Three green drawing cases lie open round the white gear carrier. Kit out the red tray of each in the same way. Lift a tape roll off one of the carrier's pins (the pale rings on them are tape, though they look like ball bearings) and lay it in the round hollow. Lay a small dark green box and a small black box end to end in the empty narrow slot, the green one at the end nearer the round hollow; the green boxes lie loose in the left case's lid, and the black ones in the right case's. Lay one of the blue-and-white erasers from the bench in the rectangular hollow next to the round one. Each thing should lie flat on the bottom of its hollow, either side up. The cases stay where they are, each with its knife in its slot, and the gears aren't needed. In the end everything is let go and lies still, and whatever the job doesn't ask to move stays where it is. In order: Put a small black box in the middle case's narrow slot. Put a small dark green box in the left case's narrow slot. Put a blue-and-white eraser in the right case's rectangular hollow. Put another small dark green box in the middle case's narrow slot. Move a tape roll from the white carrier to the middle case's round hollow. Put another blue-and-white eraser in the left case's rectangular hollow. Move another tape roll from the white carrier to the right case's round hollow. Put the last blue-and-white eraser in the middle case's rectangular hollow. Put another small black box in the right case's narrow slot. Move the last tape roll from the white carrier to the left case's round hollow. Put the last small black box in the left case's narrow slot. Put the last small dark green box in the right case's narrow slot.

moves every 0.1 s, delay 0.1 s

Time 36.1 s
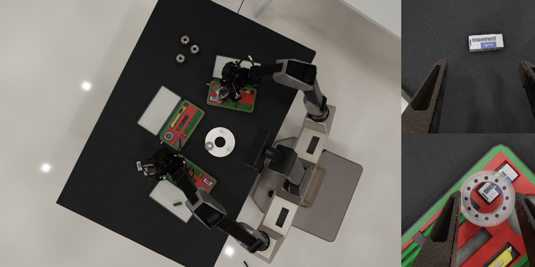C586 R522848314448579466445500583043 L437845234421561490486498599055

R492511529 L481520507499496501500
R496516511 L492523502
R498520506 L497522499
R499517501 L499516498
R501515501 L499512498
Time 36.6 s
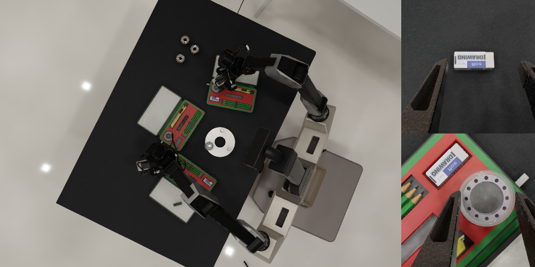C586 R518853325447579467446499584043 L431851237421560485480498598055

R501509501 L499508499
R501504500 L499505498
L499503499
L499503499
L499502499
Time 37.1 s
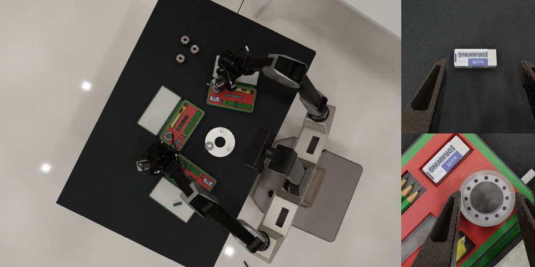C586 R519856325448579467446499584043 L431853237421560485480499598055

L499502499
L499502499
hold
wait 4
R501501500 L496504499
L492508498500499500500
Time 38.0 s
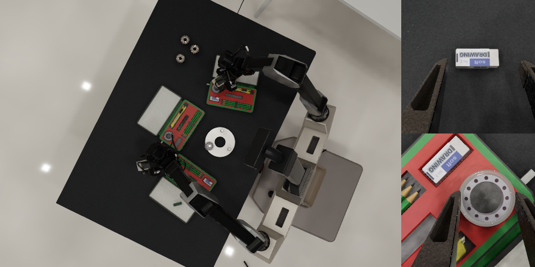C586 R519856325448579467446499584043 L431854236421560484480500598055

R501501502 L489514496
R500502503 L488517496500498499500
R500504502 L492518496
R500506501 L496517499
R501507501 L500513500
